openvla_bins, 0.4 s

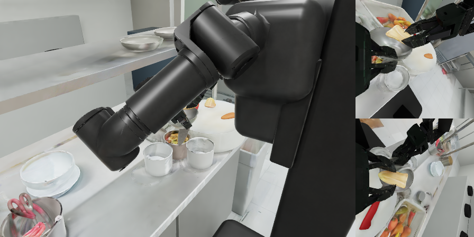R 41 -57 1060, -60 76 23, -19 -42 88, 44. L 45 23 1016, 41 37 84, 43 73 -53, 8. Camera 685, -1 -87 -48

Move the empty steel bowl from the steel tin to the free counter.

120 154 126 126 106 111 104 135 131 127 126 133 131 0
